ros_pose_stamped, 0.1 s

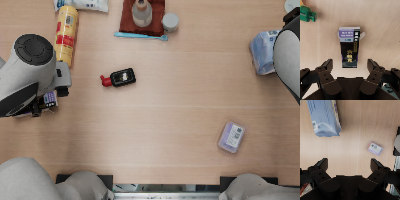R 335 -244 308, 0 1 -100, -100 -2 0, 85. L 283 394 102, -10 40 -91, -97 -24 0, 70. Camera 121 37 900, 19 2 -98, 1 -100 -1
right_pose: {position: {x: 0.3346, y: -0.2441, z: 0.3080}, orientation: {x: -0.714, y: 0.701, z: 0.006, w: 0.003}}
right_gripper: {position: 0.0850}
left_pose: {position: {x: 0.2828, y: 0.3942, z: 0.1017}, orientation: {x: -0.771, y: 0.601, z: 0.165, w: 0.129}}
left_gripper: {position: 0.0700}

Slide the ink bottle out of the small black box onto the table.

finished: true
